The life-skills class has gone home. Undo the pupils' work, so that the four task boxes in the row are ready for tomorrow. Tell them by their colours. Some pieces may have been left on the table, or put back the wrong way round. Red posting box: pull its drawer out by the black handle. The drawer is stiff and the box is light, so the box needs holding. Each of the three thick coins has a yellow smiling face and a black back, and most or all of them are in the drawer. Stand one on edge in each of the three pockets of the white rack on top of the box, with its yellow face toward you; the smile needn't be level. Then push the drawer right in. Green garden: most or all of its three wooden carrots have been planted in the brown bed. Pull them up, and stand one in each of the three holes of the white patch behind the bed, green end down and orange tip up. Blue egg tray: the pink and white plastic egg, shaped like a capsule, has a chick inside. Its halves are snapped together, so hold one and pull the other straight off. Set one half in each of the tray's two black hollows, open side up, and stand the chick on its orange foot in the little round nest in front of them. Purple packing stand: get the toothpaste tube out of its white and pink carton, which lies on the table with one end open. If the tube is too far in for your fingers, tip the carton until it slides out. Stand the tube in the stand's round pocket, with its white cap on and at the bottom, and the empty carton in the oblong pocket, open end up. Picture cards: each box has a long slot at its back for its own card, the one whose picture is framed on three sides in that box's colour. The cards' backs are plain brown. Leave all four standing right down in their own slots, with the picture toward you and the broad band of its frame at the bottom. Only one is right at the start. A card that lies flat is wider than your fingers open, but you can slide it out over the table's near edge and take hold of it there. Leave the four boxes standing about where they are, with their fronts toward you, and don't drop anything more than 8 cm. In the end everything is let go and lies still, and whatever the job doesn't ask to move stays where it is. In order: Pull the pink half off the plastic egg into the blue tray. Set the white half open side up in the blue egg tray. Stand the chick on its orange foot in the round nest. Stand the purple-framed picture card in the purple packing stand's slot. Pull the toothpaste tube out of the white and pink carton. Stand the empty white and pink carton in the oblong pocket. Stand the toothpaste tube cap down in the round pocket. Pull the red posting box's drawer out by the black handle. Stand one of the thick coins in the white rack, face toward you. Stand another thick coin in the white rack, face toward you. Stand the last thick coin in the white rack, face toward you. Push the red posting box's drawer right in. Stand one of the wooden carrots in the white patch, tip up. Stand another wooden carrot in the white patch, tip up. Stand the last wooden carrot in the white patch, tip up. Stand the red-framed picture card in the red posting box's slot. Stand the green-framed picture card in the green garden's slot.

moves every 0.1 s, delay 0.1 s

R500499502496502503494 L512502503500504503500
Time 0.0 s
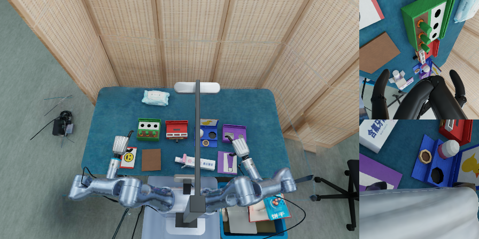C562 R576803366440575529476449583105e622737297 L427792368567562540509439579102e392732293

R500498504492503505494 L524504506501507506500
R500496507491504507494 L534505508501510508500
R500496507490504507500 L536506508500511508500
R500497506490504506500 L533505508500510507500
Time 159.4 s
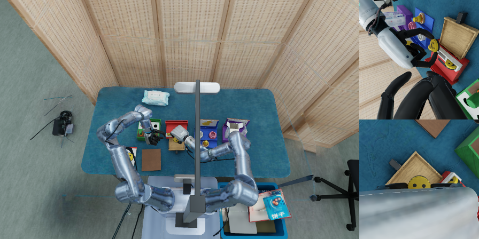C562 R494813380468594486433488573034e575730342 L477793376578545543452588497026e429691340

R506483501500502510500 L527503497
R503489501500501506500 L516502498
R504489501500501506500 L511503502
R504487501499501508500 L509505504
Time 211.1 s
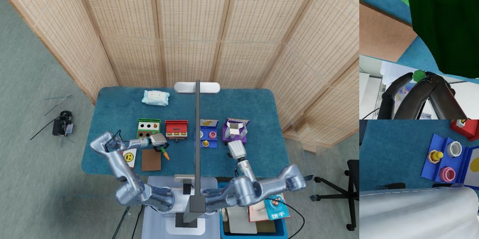C562 R572795357457587524475462589042e625725297 L473821363536572440584503554019e417716337

L516510488494504494500
L515512487494505495500
L512509490496504495500
L508505494498503497500e502512498
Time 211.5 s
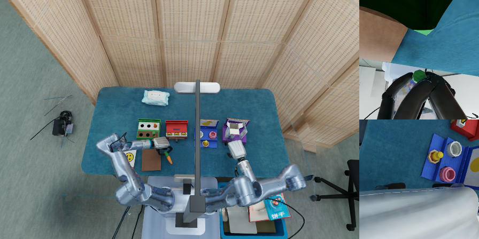C562 R572795357457587524475462589042e625725297 L478825359537564433587501549019e421724338

L503507496
L501508500
L501508499
L501507499
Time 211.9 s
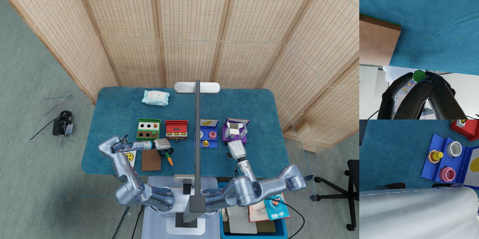C562 R572795357457587524475462589042e625725297 L479829358537563432588500548019e422729338

L501507499
L501507499
L501507498
L501504498
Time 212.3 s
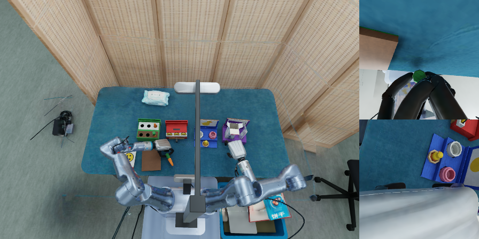C562 R572795357457587524475462589042e625725297 L480832358537563432588500548019e423731337

L500501499
L500500500
hold
hold
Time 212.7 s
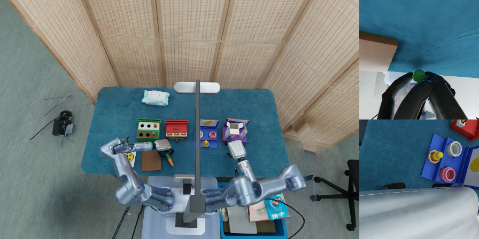C562 R572795357457587524475462589042e625725297 L480832358537563432588500548019e423733337

hold
L500502499498500499500
L501505498
L500506498
L500505498
L500505500
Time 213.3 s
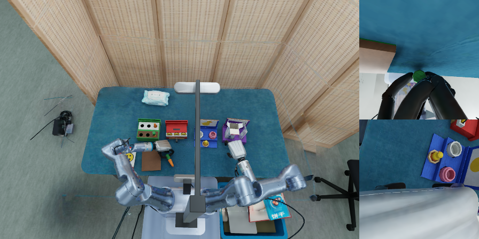C562 R572795357457587524475462589042e625725297 L480834357538561430588500548019e424735336

L500505500
L500503500
hold
hold
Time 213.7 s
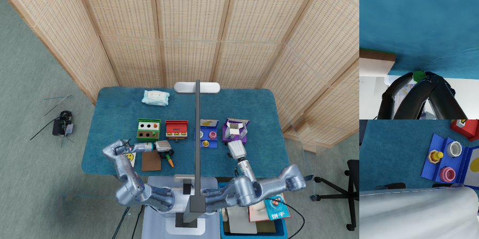C562 R572795357457587524475462589042e625725297 L480835357538561431588500548019e424736336

hold
L500500500499500499518
L500500500499500499518
L499501500500501500508
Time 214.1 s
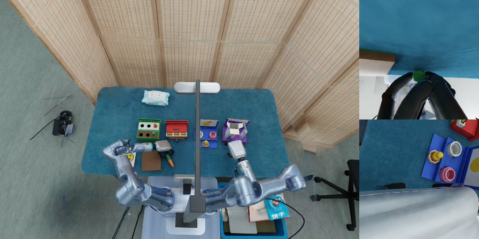C562 R572795357457587524475462589042e625725297 L480835357538560430588500548025e424737336

hold
hold
hold
hold
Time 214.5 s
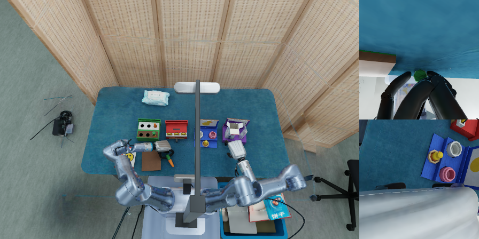C562 R572795357457587524475462589042e625725297 L480835357538561430588500547027e424737336

L498487505
L495475509
L495471510506499502500
L497472505510498503500
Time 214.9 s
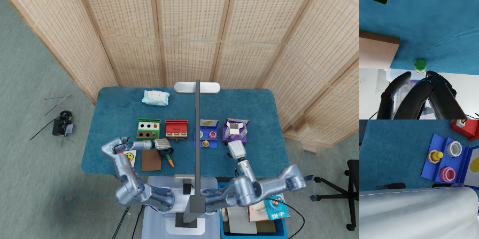C562 R572795357457587524475462589042e625725297 L478828359536564432589499546027e421730337

L501482497513497504500
L503493493516496505500
L505498486515495505500
L505498487516495505500
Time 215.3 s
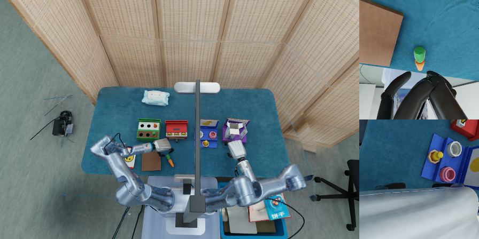C562 R572795357457587524475462589042e625725297 L480824357532581451588494547027e412723332

L505498487515495505500
L505498487515494504500
L506498486515495503500
L506498486515495503500
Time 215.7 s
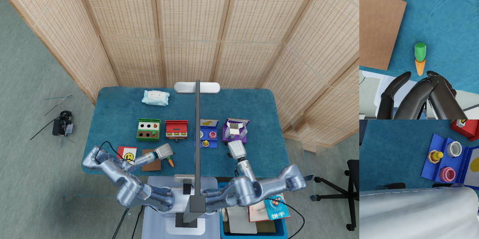C562 R572795357457587524475462589042e625725297 L481823351526594476587489549027e404731320

L506498487516495504496
L506499487516495504500
L505500486516496504500
L505499486517496504500
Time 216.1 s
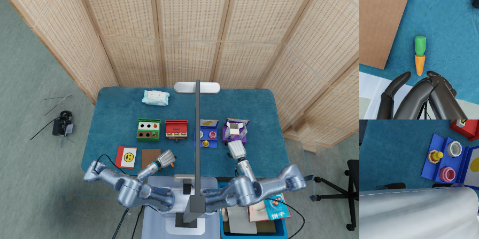C562 R572795357457587524475462589042e625725297 L483822347519598502585482549027e403744307

L505499486517496504500
L505500486517497505500
L505502488517497505500
L505503489517497505500
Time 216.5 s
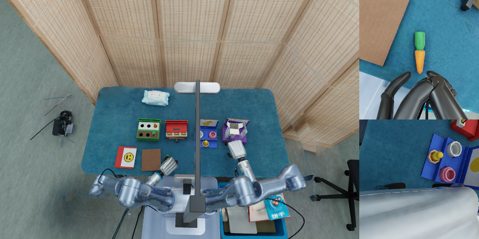C562 R572795357457587524475462589042e625725297 L485822342512596525585477547027e407755296

L503506495510498503500
L502508500503499501500
L500508504502499500500
L500507504
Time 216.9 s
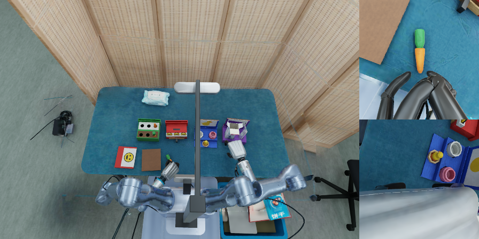C562 R572795357457587524475462589042e625725297 L486825340508593537585474546027e413763290

L500506504502499501500
L500506503
L500505502
L499503502
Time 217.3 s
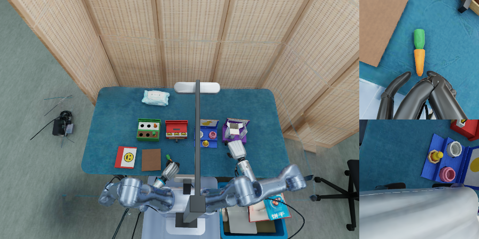C562 R572795357457587524475462589042e625725297 L487828341507592538585474546027e415764290

hold
hold
hold
L501508505
L502516507
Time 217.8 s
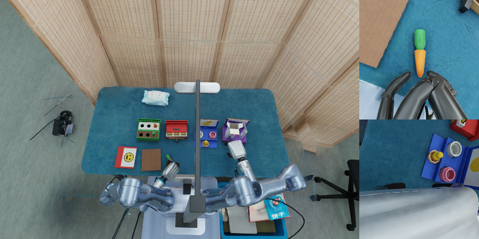C562 R572795357457587524475462589042e625725297 L487829341507592539585474546027e416765290

L502517508
L501514507
L500507505
L500502502
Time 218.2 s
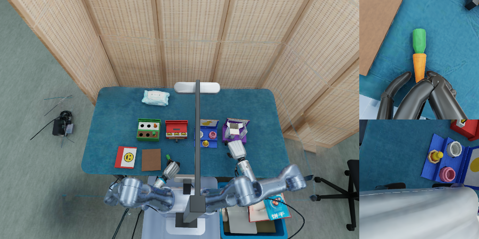C562 R572795357457587524475462589042e625725297 L487835344507592539585474546027e420767291

L500501500500500500482
L500501500500500500482
hold
hold
